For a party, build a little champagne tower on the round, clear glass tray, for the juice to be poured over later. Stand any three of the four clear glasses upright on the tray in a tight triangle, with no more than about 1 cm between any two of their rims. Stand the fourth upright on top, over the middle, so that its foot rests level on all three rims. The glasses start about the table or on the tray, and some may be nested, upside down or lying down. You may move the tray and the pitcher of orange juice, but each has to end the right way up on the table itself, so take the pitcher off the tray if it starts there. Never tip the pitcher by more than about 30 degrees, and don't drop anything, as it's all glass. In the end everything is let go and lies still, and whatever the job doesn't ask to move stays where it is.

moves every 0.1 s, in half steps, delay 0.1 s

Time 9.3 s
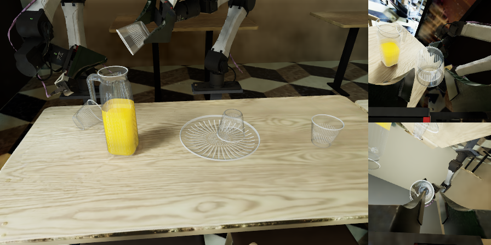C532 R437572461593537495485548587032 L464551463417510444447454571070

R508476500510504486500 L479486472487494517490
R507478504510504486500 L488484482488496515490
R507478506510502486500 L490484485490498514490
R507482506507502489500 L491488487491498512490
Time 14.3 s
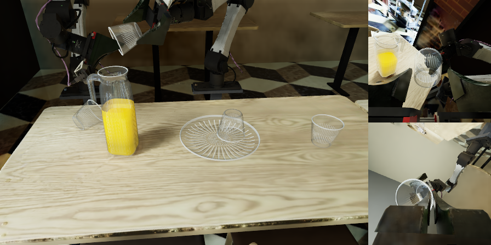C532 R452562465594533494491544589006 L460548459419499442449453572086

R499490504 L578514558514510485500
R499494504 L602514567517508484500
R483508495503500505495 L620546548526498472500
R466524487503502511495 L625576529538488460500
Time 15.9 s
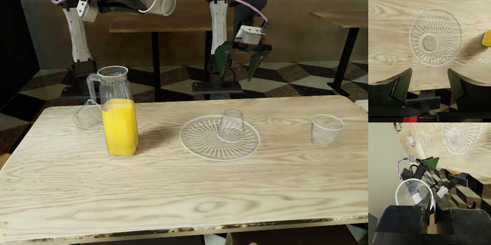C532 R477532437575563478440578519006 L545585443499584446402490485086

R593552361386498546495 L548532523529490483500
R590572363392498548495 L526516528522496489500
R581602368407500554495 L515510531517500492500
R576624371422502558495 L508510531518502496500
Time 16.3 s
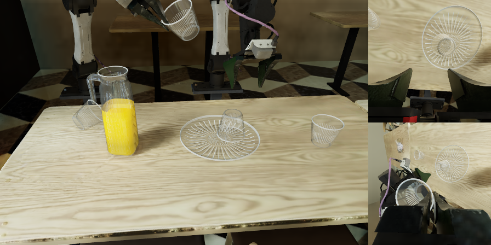C532 R493543426565564458425562477006 L550588442507587451402497480086

R569642372436504562495 L506510531518502496500
R566642377444504562495 L506510531517502498500
R573610381446504548495 L505512528515500498500
R579578389446504531495 L502512525513500499500
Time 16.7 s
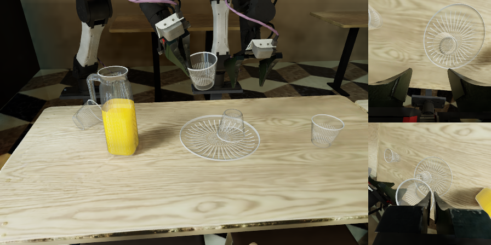C532 R507571414547573451413530461006 L551588444508588453402499480086

R547556417459508522495 L499508518510500501500
R518548441469512516495 L499506510506500502500
R496520453477514510495 L499504504
R493502455477514502495
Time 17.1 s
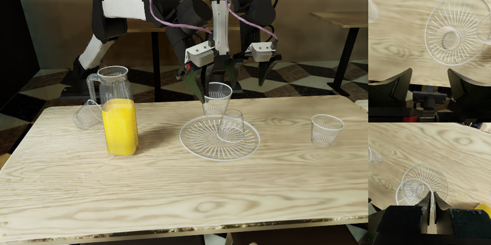C532 R513582409542574447412517455006 L551589447508590458402500480086

R497492458479514501495
R496492460479514501495
R494482461480516499495
R496482462480516499495
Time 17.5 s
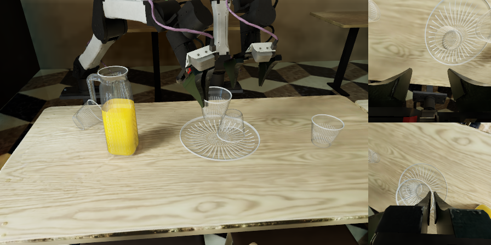C532 R513583408541573446412516455006 L551589447508590458402500480086

R495484465482514499495
R495484472486512498495
R495486480490508499495
R497488489494506498495
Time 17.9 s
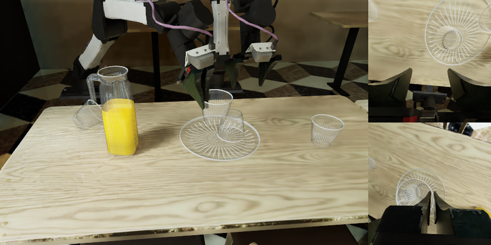C532 R513582405539570440410514458006 L551589447508590458402500480086

R497490495
R498494499
R499494502
R499496502
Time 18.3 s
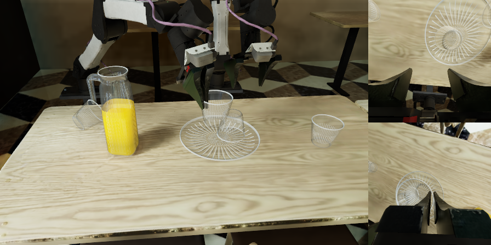C532 R513582404537569438410512459006 L551589447508590458402500480086

R499496502
R499496502
R499496502
R499496502
R499496502
R499496502
R499496502
R499496502
R510510503497500495495
R520522503494500492495
R519548505494498492495
R524560504494498492495
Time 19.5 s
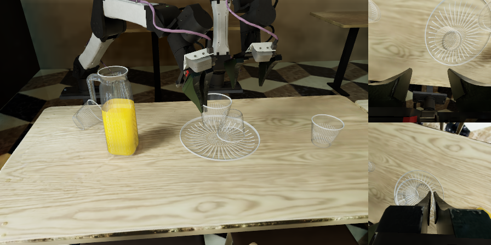C532 R512588405537570439409513460006 L551589446508590457402500480086

R520564503493498494495
R518562501493500494495
R515542498494500492495
R516526496494500492495
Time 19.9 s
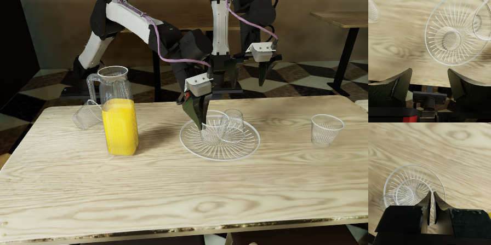C532 R512601407536572440409512460006 L551589446508590457402500480086

R514514493493500494495
R514516495495500495495
R511514499
R506514502
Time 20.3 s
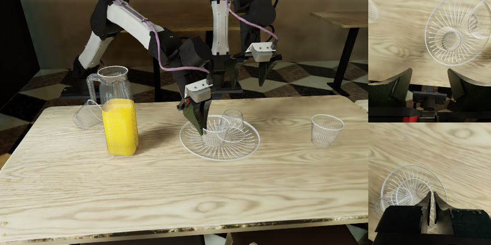C532 R513604406537570439409513460006 L551589446508590457402500480086

R506510502
R506510502
R506508502
R506508502
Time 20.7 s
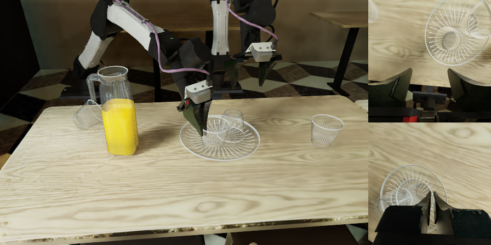C532 R513604406538570439409513460006 L551589446508590457402500480086

R506508502498498501519
R503508503498498501519
R501508502499500502515
R495514505
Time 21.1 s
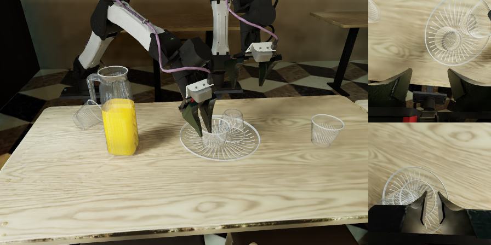C532 R515604406540567438410515459024 L551589446508590457402500480086

R491514504502500507500
R489514503502500507500
R477496510508500510500
R464476517512500516500
R464428517514500510500
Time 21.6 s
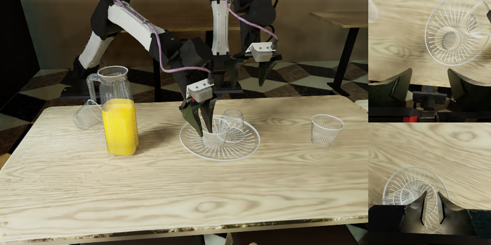C532 R513605407537570439410513459024 L551589446508590457402500480086

R473374509511500499500
R470336519511500482508 L486498492502524499500
R459324537518502472508 L473498485507546498500
R429334566530504465506 L451494458509572498500
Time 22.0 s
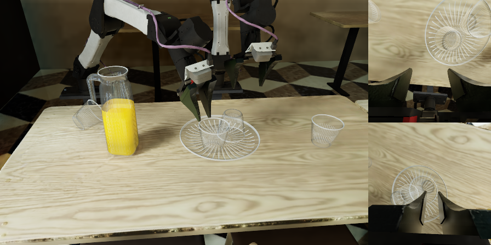C532 R512589409540570441410516459029 L551589446508590457401500483086

R413344584538504458500 L433490434512590501500
R396364603548504453500 L424488411508592500500
R391382612555502450500 L426488406504588499500
R385400612560498446500 L443512441508566500500
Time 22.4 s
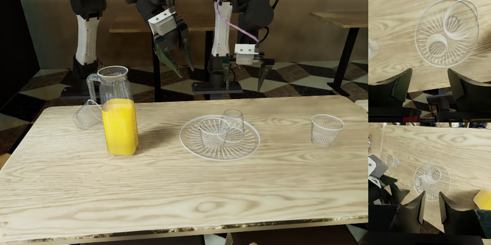C532 R496558421555565448417544468032 L543586431492590458403503524086

R380408609563496442500 L458538478512548503500
R368420606565494441500 L473542507515530504500
R364422605565492437500 L478532511514520504500
R359442595565492437500 L480528513514514504500
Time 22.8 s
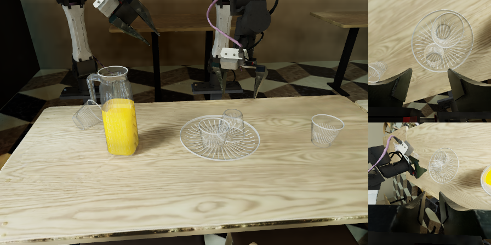C532 R472544433571557459433573485032 L540588427487590460408504539086

R356458588563490436500 L482526514512510503500
R358480551558498439500 L482526514511510505500
R360494519553508442500 L482526514513510506500
R416504527543502454500 L484522512511508505500
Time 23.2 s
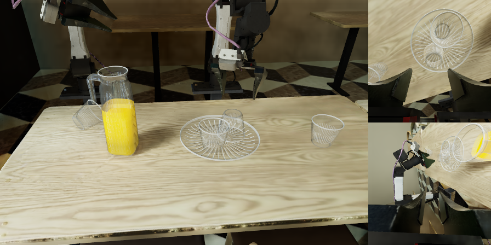C532 R445541437581544461456589510032 L539589427485591461409503542086

R471508548535492462500 L489516511510506503500
R510500554522484473500 L494506509506502502500
R513486545514486479500 L498502508
R509480527509490484500 L499502504
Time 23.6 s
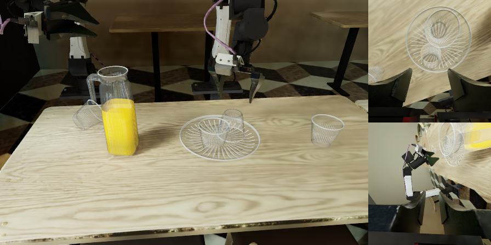C532 R440544440585540464465592520032 L538591428483592464410501544086

R507486520510492486500
R506490518509492488500
R504492518509492488500
R502494515509494490500
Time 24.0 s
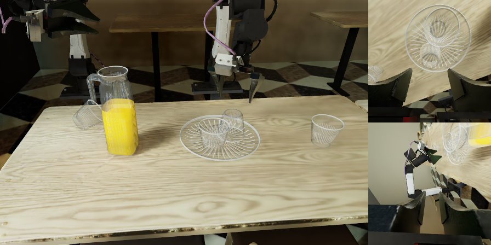C532 R440542441587537467468593519032 L538591428483592465410500544086

R503498511508496494500
R502502507507498496500
hold
hold
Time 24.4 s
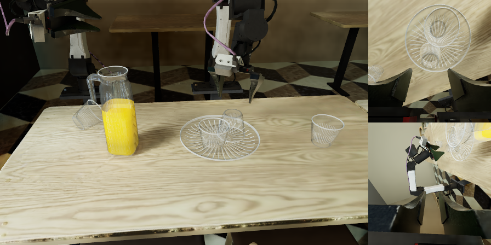C532 R441542443589535469471593521032 L538591428483592465410500544086

hold
hold
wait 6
L502516492496500499500
L504532485490500499500
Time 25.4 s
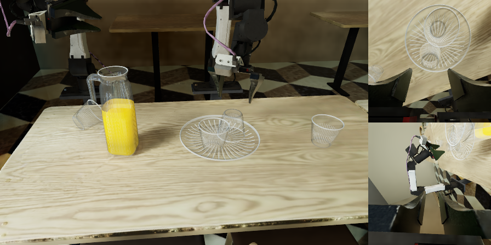C532 R441542443589535470471593522032 L538591429483592465410500544086

L504554486492500500500
L503560482490500499500
L504556478488500499500
L504560476488500499500
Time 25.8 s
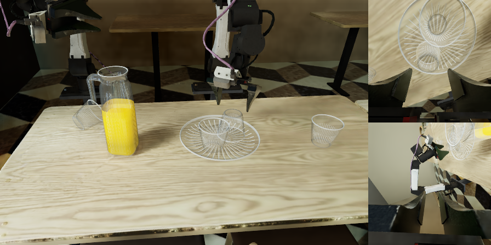C532 R441542443589535470471593522032 L537602431483593468410499544086

L503556480490500499500
L505548483492500500500
L503526480490500499500
L504508478490500499500
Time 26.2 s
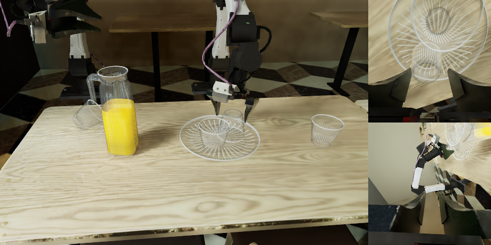C532 R441542443589535470471593522032 L537611432483594470410498544086

L504498478490500499500
L503496480490500499500
L503498482492500500500
L503498482492500500500
